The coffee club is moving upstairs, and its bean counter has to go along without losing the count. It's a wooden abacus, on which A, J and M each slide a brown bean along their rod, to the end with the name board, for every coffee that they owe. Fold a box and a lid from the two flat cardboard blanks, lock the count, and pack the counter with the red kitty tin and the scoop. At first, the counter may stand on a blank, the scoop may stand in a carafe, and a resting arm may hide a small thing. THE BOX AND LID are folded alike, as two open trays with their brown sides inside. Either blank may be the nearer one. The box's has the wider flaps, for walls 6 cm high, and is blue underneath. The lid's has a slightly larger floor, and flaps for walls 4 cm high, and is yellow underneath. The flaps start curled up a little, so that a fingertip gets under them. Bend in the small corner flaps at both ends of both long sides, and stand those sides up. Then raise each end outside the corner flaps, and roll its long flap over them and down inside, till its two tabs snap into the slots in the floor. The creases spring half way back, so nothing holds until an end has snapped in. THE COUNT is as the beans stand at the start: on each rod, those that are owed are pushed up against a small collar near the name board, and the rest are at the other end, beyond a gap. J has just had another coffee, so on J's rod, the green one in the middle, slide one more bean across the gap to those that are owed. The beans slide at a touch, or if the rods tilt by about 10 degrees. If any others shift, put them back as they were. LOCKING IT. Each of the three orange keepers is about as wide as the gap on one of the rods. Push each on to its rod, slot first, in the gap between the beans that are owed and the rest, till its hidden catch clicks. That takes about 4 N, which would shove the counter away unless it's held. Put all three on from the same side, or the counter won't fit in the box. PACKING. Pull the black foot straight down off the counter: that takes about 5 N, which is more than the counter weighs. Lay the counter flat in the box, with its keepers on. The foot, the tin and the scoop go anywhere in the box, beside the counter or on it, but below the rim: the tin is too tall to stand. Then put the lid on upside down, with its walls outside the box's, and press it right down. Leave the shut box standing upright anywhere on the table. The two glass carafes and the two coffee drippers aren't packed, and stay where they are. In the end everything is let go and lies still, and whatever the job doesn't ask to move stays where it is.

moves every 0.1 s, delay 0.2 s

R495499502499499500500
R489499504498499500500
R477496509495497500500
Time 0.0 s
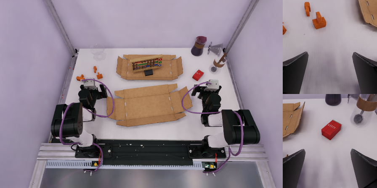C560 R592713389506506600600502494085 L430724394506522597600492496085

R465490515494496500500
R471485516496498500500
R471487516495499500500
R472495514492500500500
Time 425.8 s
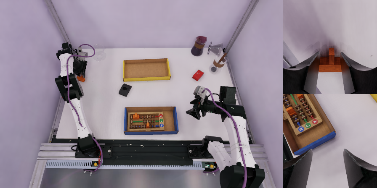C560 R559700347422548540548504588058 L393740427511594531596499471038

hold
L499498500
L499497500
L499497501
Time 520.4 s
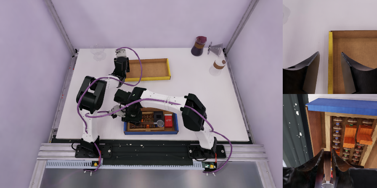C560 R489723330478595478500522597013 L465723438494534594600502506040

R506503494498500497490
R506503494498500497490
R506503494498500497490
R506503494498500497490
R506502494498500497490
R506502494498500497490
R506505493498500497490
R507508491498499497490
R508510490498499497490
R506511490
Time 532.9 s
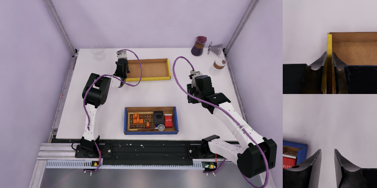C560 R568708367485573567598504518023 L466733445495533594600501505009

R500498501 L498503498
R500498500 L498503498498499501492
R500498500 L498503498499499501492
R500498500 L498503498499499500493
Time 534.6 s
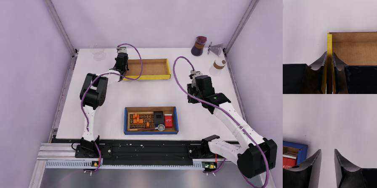C560 R568707367485572567598504517023 L464727442492549587600506505009

L511471454478502493493
L514474450477502493493
L515474448477502492493
L516474448477501492493
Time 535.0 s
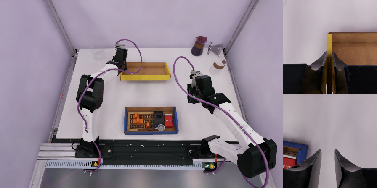C560 R568707367485572567598504517023 L462724431490568572600508505009

L518474447477501492493
L519476446476502492493
L519479445476502492493
L518487445475502492493
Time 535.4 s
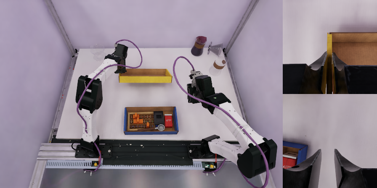C560 R568707367485572568598504517023 L462722420491583556600508505009

L517495444473501493493
L518501444472501494493
L518507445471501494493
L518511444470501494493
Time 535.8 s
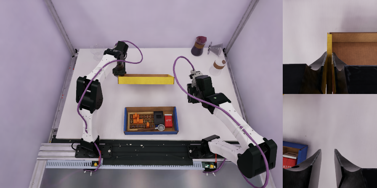C560 R568707367485572568598504517023 L463718406493594533600506503009

L517510444470501494493
L517507445471500494493
L518505446471500494493
L517500459479500495493
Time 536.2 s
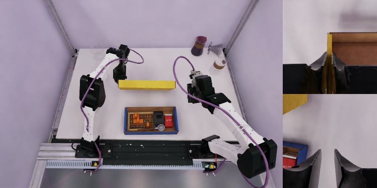C560 R568707367485572568598504517023 L464723392494600506600506501009

L517500462480500495493
L516499464482500495493
L515498467483500495493
L514500469485499495493
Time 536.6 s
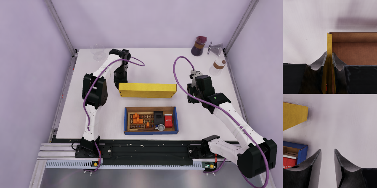C560 R568707367485572568598504517023 L466726384494599489600506500009

L513502471487499495493
L513502473488499496493
L512502475489500496493
L512501477490500496493
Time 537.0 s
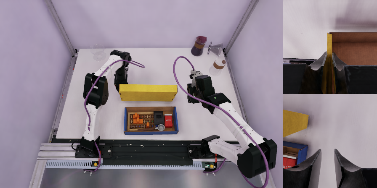C560 R568707367485572568598504517023 L466727379496598480600504500009

L511502477490500497493
L510503476490500497493
L510502478491500497493
L510501479491500497493
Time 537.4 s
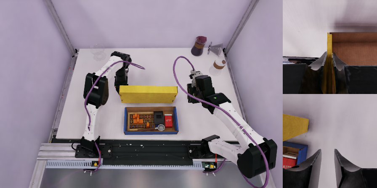C560 R568707367485572568598504517023 L467729376496597475600504500009

L511500481492500497493
L511500483493500497493
L511499483493500497493
L510499484493500497493
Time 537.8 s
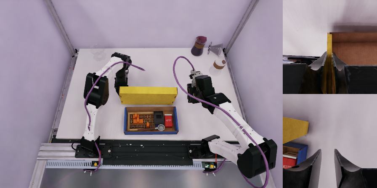C560 R568707367485572567598504517023 L467729374496596473600504500009

L510498484493499497493
L510498484494499497493
L510498485494500497493
L510498485494500497493
L510497486494500497493
L510497486494500497493
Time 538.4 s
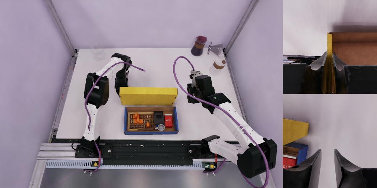C560 R568707367485572567598504517023 L467730374496596472600504500009

L510497486494500497493
L510497486494500496493
L510496486495499496493
L509496487495500497493
L507497488495500498493
L507496489496500498493
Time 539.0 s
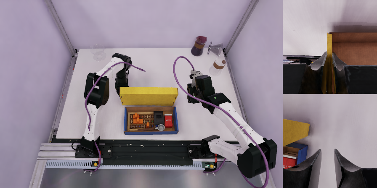C560 R568707367485572567598504517023 L468730373497596471600503500009

L507496489496500498493
L506496489496500498493
L506496490496500498493
L506496490496500498493
L506496490496500498493
L506496489496500498493
L506496490496500498493
L505497490497500499493
L504497492497499499493
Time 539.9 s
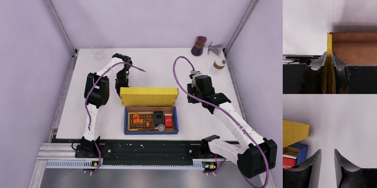C560 R568707367485572567598504517023 L468730373498595470600502500009

L503497492497499499493
L503497493
L503497493
L504500490
L504503487
L504505485
L506504488
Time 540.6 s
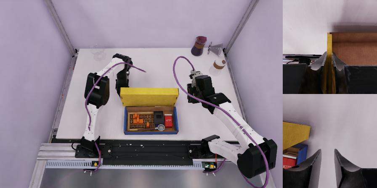C560 R568707367485572567598504517023 L468731371497594467600503500009

L507501494502500498493
L505499497504500499493
L504499498505500499493
L503500497504500499493
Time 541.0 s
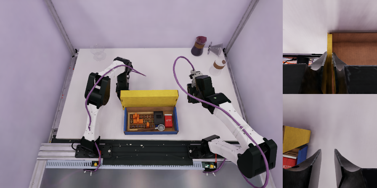C560 R568707367485572567598504517023 L469734367498593464600502500009

L502500498504500500493
L502500499504500500493
L502500499503500500493
L502500499503500500493
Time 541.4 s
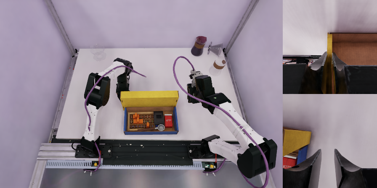C560 R568707367485572567598504517023 L469735367499594465600501500009

L502500499
L502500499
L502500499
L502500499
L502500499
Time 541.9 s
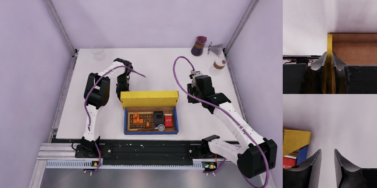C560 R568707367485572567598504517023 L469735367499594465600501500009

L502500499
L502500499
L502500499
L502500500
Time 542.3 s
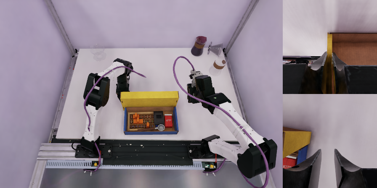C560 R568707367485572567598504517023 L469735367499594467600501500009

L502500500
L502500500
L502499500501500500514
L502498500
L502498500501500500511
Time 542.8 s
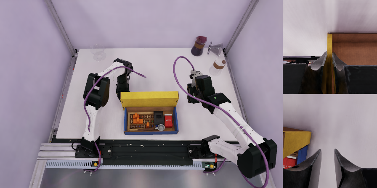C560 R568707367485572567598504517023 L469735367499594467600501500009

L500496501
R502501500498503506500 L499495501500499500509
R503503500496507513500 L498494501500499500510
R504504500494510520500 L498493513504499500508
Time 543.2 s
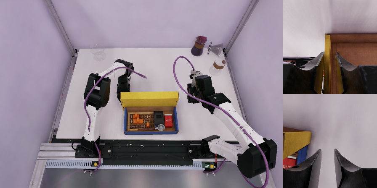C560 R568707367485572567598504517023 L470735366499594467600501499022

R501505499493510524500 L498491525508500500500
R498507497492509526500 L498488537512500500500
R495508496492508527500 L497487545515500501500
R494510495492508528500 L493487547518500502500
